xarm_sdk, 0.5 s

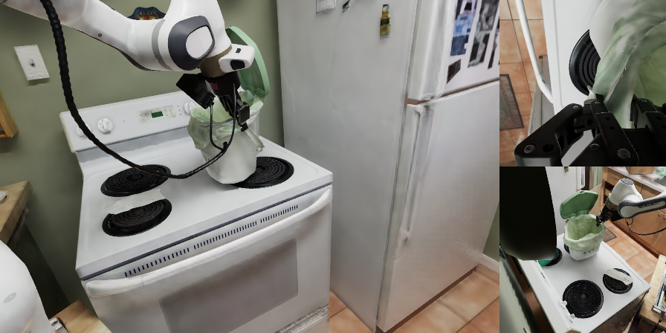R 600 39 216, 36 7 -93, 37 91 21, 25. Camera 30 -447 437, 70 57 -43, 59 -80 -10
arm.set_servo_cartesian([600.4, 39.0, 216.1, 167.3, 17.7, 154.0])
arm.set_gripper_position(248)

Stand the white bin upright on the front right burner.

arm.set_servo_cartesian([687.5, -29.4, 207.3, 166.4, 18.7, 153.9])
arm.set_gripper_position(2)
